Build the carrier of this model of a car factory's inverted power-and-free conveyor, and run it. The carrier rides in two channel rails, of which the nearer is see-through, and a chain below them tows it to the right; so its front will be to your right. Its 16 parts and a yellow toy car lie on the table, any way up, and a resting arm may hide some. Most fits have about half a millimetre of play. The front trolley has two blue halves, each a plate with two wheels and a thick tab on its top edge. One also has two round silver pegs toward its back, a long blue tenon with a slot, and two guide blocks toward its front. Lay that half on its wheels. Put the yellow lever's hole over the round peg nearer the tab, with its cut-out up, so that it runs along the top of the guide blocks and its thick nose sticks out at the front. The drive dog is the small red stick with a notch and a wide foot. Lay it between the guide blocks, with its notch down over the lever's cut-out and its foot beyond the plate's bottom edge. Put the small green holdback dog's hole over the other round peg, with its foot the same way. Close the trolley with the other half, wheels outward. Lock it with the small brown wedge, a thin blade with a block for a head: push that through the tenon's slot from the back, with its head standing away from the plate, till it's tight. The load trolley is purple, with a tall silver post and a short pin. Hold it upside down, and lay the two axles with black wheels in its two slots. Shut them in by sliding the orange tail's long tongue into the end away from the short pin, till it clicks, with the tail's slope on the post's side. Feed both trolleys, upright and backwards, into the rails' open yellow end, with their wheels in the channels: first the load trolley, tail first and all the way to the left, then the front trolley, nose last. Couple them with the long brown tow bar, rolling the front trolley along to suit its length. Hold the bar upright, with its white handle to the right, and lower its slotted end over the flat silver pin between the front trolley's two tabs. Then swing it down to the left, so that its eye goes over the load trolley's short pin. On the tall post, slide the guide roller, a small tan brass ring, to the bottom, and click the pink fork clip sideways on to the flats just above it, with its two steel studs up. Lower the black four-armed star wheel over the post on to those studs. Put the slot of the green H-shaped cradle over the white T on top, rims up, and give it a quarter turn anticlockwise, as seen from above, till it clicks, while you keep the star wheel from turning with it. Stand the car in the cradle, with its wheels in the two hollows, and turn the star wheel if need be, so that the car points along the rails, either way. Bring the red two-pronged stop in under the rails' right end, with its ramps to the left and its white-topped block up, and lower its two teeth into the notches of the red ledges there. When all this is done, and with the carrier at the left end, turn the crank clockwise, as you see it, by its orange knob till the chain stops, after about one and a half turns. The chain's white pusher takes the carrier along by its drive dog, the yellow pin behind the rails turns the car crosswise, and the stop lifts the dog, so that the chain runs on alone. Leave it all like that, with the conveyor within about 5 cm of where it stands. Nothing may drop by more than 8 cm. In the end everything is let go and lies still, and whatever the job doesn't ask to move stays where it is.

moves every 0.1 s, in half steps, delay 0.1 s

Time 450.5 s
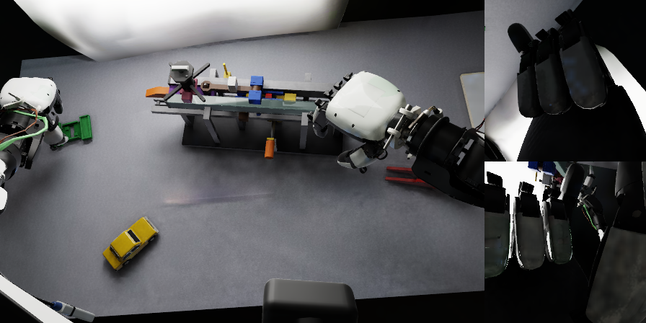C572 R523665305433563461560515421038 L376699338534594508478500598053

R543510483498502494500 L497502497
R537508482
R533508481499500496500
R530508483498500494500
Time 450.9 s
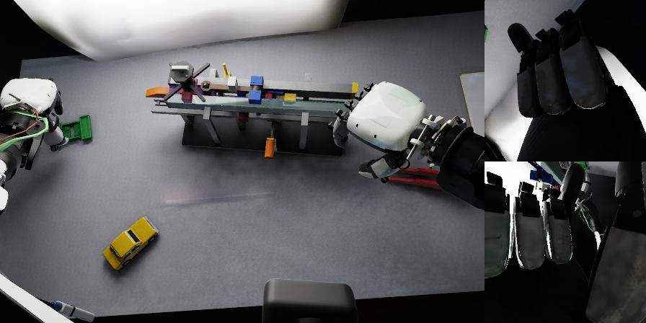C572 R528666302434564461560513421038 L376700337534594507478500598053

R524506488
R518502490
R514502491499500498500
R514504491
